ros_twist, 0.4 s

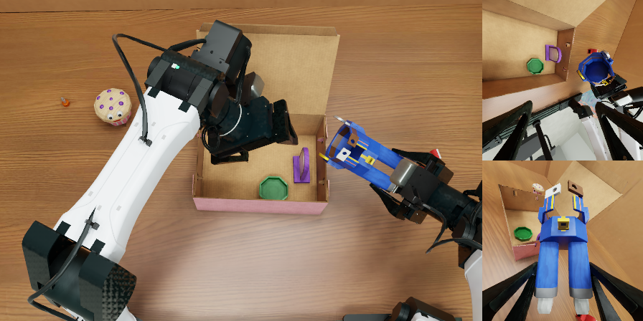R 271 -225 170, 68 60 -42, 74 -52 44, 65. L 293 -12 240, -8 -57 -82, 5 -82 57, 87. Camera 23 42 902, 35 -1 -94, -3 -100 0

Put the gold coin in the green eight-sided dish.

right_twist: {linear: {x: 0.000, y: -0.004, z: -0.001}, angular: {x: 0.01, y: 0.03, z: -0.01}}
right_gripper: {position: 0.024}
left_twist: {linear: {x: 0.021, y: -0.060, z: -0.012}, angular: {x: -0.13, y: 0.60, z: 0.37}}
left_gripper: {position: 0.088}
